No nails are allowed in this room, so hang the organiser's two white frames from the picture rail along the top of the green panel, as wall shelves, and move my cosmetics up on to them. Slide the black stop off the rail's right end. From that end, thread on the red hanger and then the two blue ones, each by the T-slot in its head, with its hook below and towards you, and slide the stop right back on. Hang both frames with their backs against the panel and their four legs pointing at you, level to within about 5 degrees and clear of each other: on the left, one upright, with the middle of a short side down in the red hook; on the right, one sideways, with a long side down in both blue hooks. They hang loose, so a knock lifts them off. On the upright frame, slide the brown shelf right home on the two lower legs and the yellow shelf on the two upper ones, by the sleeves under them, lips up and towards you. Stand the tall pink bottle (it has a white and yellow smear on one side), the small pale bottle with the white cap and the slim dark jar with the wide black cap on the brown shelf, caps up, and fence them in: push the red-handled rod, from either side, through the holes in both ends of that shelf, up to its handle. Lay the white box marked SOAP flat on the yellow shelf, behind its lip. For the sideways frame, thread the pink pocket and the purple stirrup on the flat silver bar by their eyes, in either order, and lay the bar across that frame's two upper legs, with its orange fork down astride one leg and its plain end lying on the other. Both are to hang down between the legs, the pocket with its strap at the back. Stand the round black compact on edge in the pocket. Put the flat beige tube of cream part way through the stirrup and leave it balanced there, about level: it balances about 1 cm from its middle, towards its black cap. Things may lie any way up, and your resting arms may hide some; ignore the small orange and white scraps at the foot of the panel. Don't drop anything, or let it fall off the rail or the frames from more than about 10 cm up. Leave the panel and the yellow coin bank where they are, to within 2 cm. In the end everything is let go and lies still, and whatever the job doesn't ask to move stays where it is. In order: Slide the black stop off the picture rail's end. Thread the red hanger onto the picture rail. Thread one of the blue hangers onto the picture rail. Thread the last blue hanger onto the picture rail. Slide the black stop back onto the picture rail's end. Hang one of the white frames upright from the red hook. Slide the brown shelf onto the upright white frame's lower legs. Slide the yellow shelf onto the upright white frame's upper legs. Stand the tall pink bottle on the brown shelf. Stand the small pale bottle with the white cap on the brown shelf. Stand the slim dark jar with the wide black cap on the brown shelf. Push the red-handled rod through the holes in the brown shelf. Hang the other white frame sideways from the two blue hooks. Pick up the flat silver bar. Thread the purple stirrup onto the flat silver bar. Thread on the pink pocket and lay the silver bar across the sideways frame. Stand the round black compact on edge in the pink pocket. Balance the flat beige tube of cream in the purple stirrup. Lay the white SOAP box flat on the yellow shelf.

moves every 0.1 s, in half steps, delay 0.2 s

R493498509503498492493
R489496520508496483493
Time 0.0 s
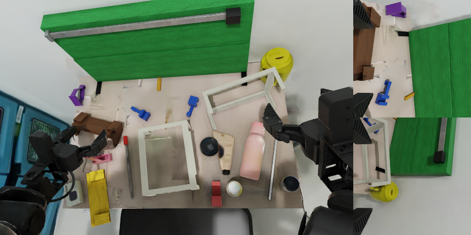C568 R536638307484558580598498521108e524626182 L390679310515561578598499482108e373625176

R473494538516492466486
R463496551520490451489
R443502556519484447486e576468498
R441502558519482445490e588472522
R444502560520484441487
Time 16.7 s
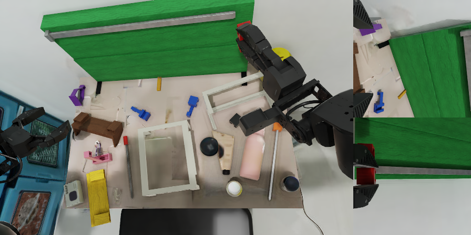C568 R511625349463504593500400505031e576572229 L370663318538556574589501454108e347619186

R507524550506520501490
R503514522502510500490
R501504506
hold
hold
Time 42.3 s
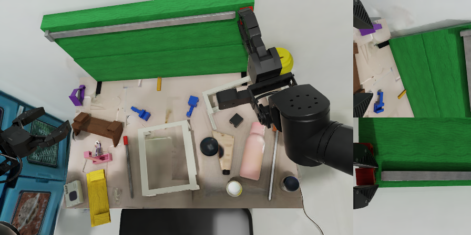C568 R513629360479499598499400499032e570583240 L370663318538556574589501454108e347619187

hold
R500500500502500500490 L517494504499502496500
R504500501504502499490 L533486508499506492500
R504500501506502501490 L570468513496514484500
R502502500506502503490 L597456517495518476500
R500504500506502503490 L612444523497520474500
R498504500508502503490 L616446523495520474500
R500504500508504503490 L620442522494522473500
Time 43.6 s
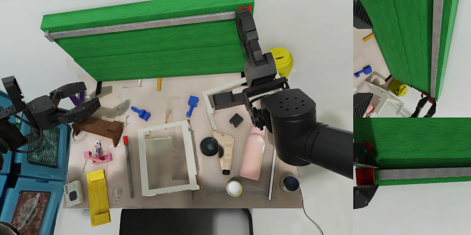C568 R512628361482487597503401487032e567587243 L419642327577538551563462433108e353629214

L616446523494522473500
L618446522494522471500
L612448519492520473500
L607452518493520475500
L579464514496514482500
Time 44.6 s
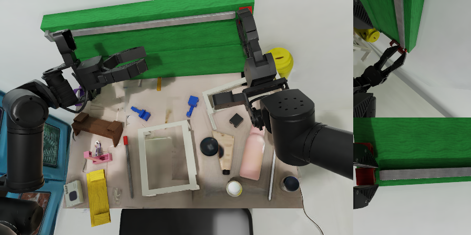C568 R513629361482487598503401487032e567588243 L460622334596510526527440425108e372632241

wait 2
R498498500
R496498501500498500490
R490498499
R486498502
R484498500
R482498500
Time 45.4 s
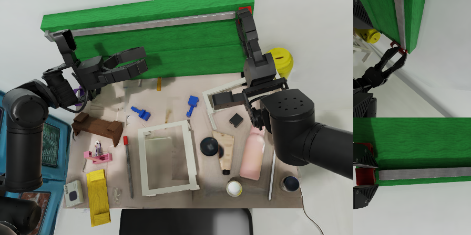C568 R512629361482487597503401487032e567588243 L461622334596510526527440425108e371632242

R484498500
R484498500
R488498500
R490498499
R494500499
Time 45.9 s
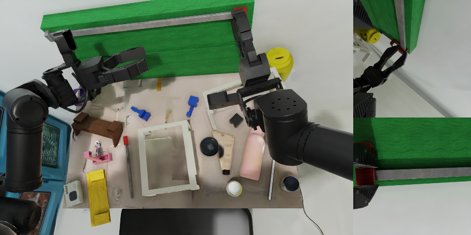C568 R509629361482487597503401487032e566589244 L461622334596510526527440425108e371632242

R494500499
R496500499
R496500499
R496500499
R496500499
R496500499
R496500499
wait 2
R492500499500498498508 L484508498501498504500
R488500500 L465516495501494508500
R478500499 L430532487504488516500
R468500500 L407544482505484524500
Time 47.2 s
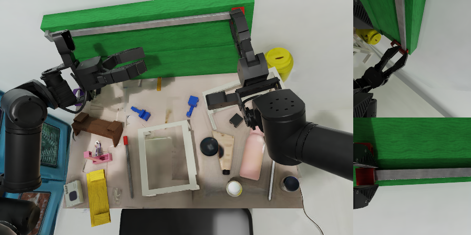C568 R508629361481487597502401487032e565589245 L459623334595512528529441425108e369632240

R454500500498498500500 L388552481506480527500
R444498502496496501500 L386552477506480527500
R432498501 L382554478506480527500
R426498502496498501500 L382554478508480527500
R422500502494498499500 L382556478508478529500
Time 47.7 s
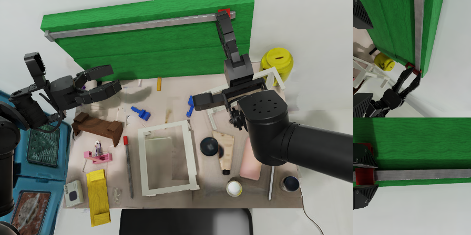C568 R496629361480489597502401489032e561592249 L430636329584531544554455429108e355630223

R422500502 L384556475506478529500
R422500502496500499500e459532522 L383554473506480527500
R420500503494498499500e457530522 L382554476506480527500
R424500502494500501500 L381556474504480528500
R424500504494500501500 L381554474504480528500
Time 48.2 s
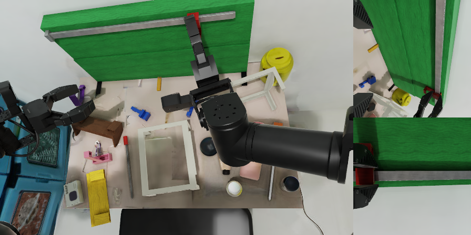C568 R478629361478493597500400493032e552598256 L403649325566545560574474438108e346624205

R422500502494498499500 L386552475506480527500
R426500504 L392550476505480526500
R426500506496500499500 L421542480502486518500
R424500504 L446528487500490512500
R424500504 L473514494499494506500
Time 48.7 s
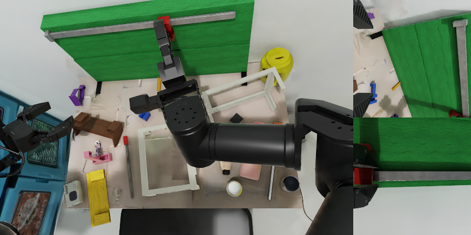C568 R458629362477498597500400498031e539602263 L375661320542555572587497451108e344618189

R424502504 L491504495
R424502504 L496502497
R424502504e430520507 L498500498
R424502504e428518504
R428504504
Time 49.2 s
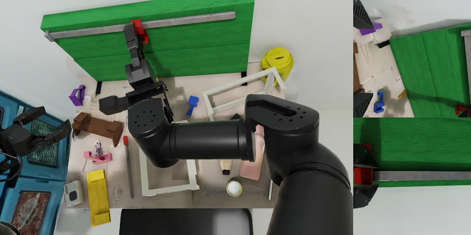C568 R437629362477499597499400499031e522606268 L370664319538556573589500454108e344617187

R428502504
R432502505
R450504505
R468504502
R488504502
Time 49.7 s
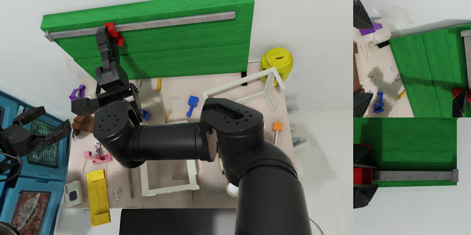C568 R419629363477499597500400499031e504608269 L370663319538556573589500454108e344617187

R500504502
R502504502
R502504502
R502502502
R504502501
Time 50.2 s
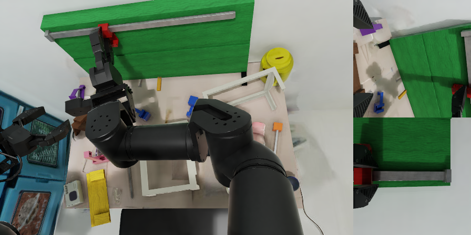C568 R416629363477499597499400499031e500608269 L370664319538557573589500454108e344617187

R504502501
R504502501
R504502501
R504502501
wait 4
R500500500498500500517
R500500500498500500517
R498498500500500500513
R498496502502500500505
R498496502
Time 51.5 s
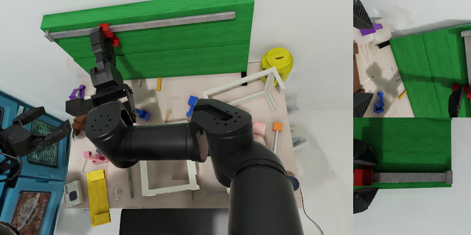C568 R416630363477500597500400500044e501608269 L370664319538557573589500454108e344617187

R496496501
R496496499
R497496490
R500494482
R506500467498498500500
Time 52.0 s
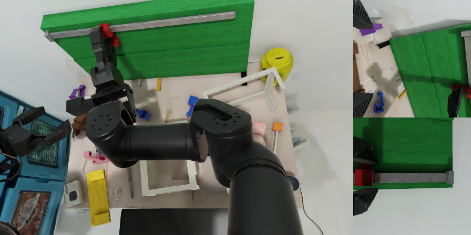C568 R417630363478500597499400500047e501608269 L370664319538557573589500454108e344617187

R511504458496500501500
R523530461482504502500
R534550467468506502500
R557572476454512502500
R570582482446516505500e535506491
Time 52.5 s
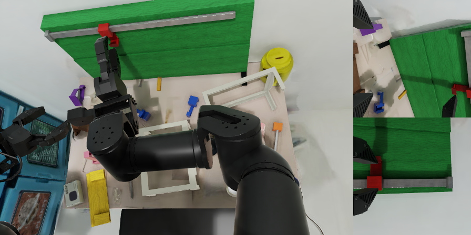C568 R421635355480510597500400510047e505610267 L370664319538557573589500454108e344617187

R581586485442518506500e539504493
R587586484442518506500
R589582486444518505500
R591582486444518504500
R589580486442518504496
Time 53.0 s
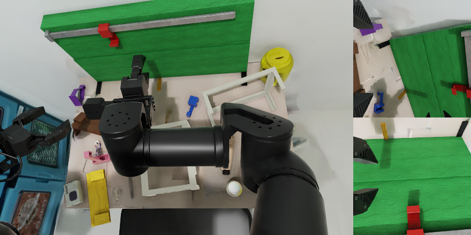C568 R443663348493563578509423563047e515609267 L370664319538557573589500454108e344617187

R589578488442518504500
R579574487442520504500
R573576486440520502500
R550570485442518502500
R540564484446518501500
